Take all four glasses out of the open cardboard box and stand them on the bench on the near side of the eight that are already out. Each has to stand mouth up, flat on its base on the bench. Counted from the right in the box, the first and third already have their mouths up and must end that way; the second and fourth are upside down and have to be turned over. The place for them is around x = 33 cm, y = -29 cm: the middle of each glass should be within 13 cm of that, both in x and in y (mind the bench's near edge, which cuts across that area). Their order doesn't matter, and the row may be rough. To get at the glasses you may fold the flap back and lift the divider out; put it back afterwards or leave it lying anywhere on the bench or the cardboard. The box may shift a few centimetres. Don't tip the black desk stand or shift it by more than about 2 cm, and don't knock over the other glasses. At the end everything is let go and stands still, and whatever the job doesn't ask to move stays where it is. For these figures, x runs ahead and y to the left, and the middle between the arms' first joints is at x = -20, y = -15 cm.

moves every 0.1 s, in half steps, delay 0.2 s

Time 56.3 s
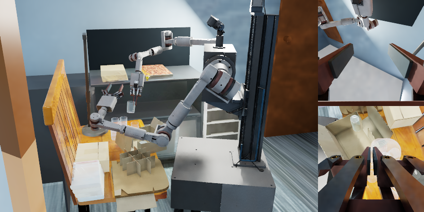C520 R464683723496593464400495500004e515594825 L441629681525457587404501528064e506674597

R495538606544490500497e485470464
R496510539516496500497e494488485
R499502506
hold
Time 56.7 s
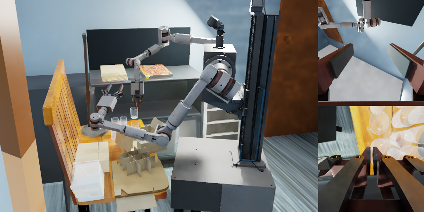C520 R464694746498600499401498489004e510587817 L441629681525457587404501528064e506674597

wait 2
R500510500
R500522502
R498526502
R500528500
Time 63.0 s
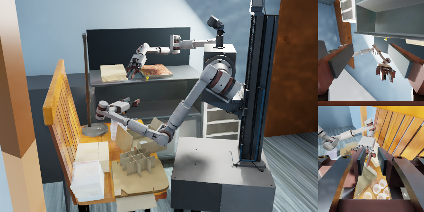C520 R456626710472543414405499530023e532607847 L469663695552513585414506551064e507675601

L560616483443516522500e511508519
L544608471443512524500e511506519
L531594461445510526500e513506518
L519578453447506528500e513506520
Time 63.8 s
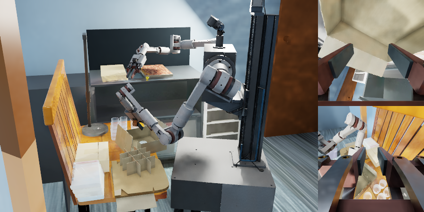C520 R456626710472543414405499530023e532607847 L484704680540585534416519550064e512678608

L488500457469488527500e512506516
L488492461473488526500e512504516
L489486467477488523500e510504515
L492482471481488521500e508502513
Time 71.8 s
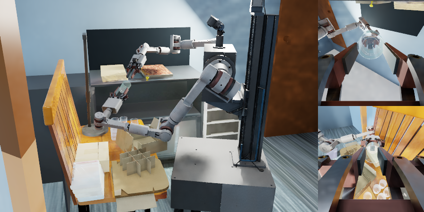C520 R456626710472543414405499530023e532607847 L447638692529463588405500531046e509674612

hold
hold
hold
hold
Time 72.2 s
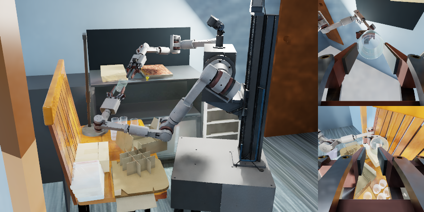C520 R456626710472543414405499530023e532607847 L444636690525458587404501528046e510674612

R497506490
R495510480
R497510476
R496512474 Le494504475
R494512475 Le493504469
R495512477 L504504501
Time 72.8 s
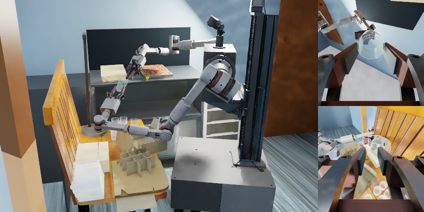C520 R455627707472543414405498530023e530608845 L443635690525457587404501528046e509674612

R494512475
R494510475
R495510477 Le494502471
R495512477 Le493502469
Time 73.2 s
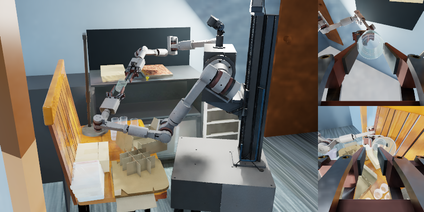C520 R454630701472543414405498530023e527609841 L443635690525458587404501528046e509675609

R495510480
R496508484
R497504492500500500476
R500502498500500498476
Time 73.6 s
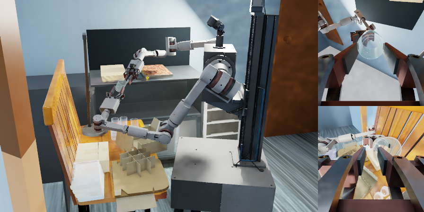C520 R452632697472543414405498530023e524610838 L443635689525458587404501528046e508675606

R500500500500500498488
hold
hold
hold
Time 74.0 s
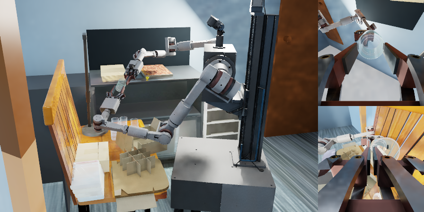C520 R451632697472542414405498530004e524610837 L443635690525458587404502528046e509675605

L500500500500500502519
L500500500500500502519
L500500500500500500516
hold
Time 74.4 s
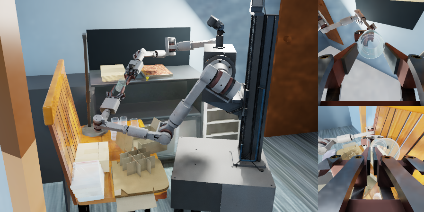C520 R451633697472543414405499530004e523610837 L444635690525458587404500528053e508675605

hold
hold
hold
R503492508 L497492490
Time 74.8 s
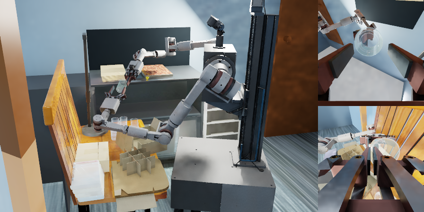C520 R452634697473543414405500530004e524610838 L444635690525458587404500528063e508675605

R505486518 L493486483
R505482521 L493484481e490498473
R505482521 L495482479e490498471
R505482521 L495486479
R505482521 L493484479
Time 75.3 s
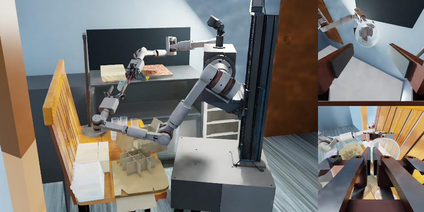C520 R453632699473544414405500530004e525609840 L442633686525457587404501528063e507675602

R505482521 L493484479
R505482521 L493482479
R502490512 L496490488
R501498504
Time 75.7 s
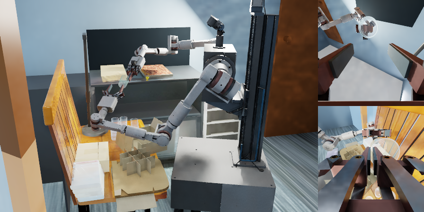C520 R455628704473544414405500530004e528607842 L441630682525458587404501528063e506674599

hold
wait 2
R502526500508496501497e495498495
R511598508530488500497e484486484
R525676533556480496497e469466470
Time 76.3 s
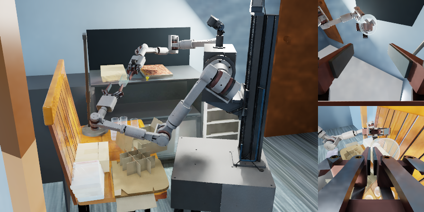C520 R455627705473544414404499530004e528606843 L441629681525458587404501528063e506674598

R533726576578472495497e461450457
R531732633592468493497e456438448
R520698683596472492497e460432445
R510642709592476493497e468434448
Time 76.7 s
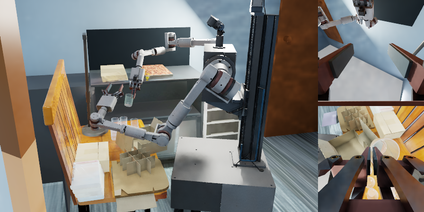C520 R461673722491585448400493506004e521597835 L441629681525458587404501528063e506674598

R500578686574482493497e475446455
R495532622544492498497e488466475
R496508545516498500497e497486490
R499502506
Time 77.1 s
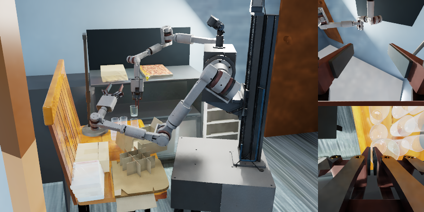C520 R462693758499600496400498490004e516587827 L441629681525458587404501528063e506674598

hold
hold
hold
R500510502
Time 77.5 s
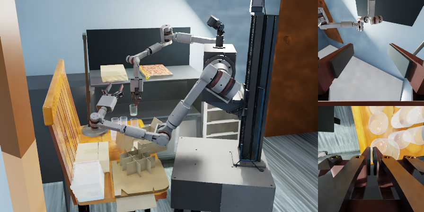C520 R462694761498600500401498489004e515586826 L441629681525458587404501528063e506674598

R501522504
R500524502
R500526502
R500526502
R502526500
R502526500
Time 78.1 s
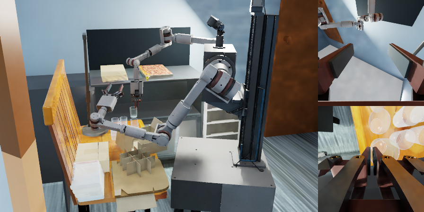C520 R462699761498600500401498489004e515588825 L441629681525458587404501528063e506674598

R500526500
R500526500
R502528500
R502526502
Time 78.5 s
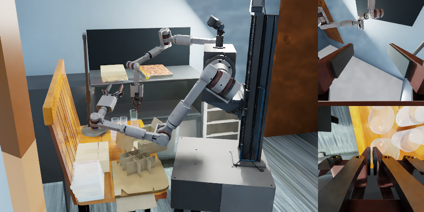C520 R462704761498600500401498489004e514591825 L441629681525458587404501528063e506674598

R500526500
R500526500
R502524500
R500520500
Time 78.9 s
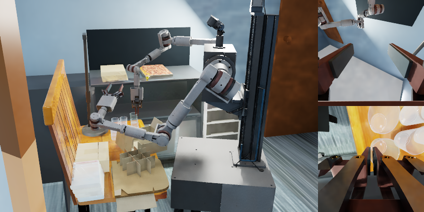C520 R462710761498600500401498489004e513595824 L441629681525458587404501528063e506674598

R500514502
R500508500500500500521
R500502500500500500521
R500500500500500500516
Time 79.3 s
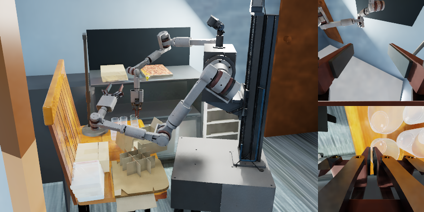C520 R462713761498600500401498490007e513596824 L441629681525458587404501528063e506674598

hold
hold
hold
hold
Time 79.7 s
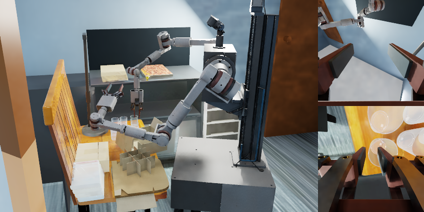C520 R462713761498600500401498489023e513596824 L441629681525458587404501528063e506674598

R502490500
R502478500
R500474500
R498474500
R500476500
R500474500
R498474500
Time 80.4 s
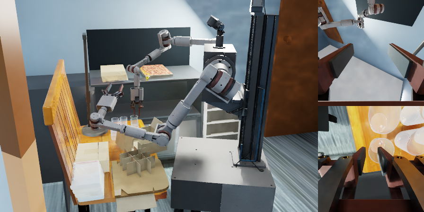C520 R462708761498600500401498489023e514593824 L441629681525458587404501528063e506674598

R498474500
R500474500500500500515
R500474500500500500515
R500476500500500500523
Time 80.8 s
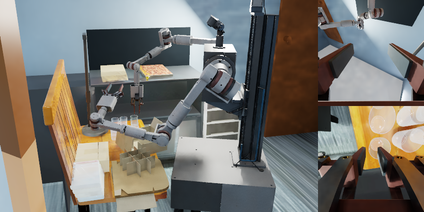C520 R462703761498600500401498489025e514591825 L441629681525458587404501528063e506674598

R498474500500500500515
R498474500500500502522
R498474500500500502515
R500474500500500500522
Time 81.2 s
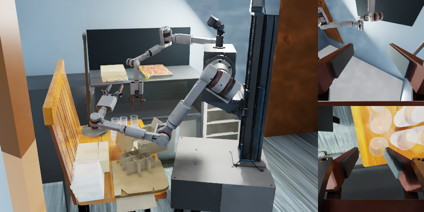C520 R462698761498600500401498489052e515588825 L441629681525458587404501528063e506674598

R500474500500500500515
R498486500500500500510
R498496498
hold
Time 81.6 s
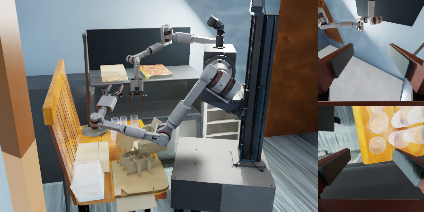C520 R462693761498600500401498489076e516585826 L441629681525458587404501528063e506674598

hold
hold
hold
hold
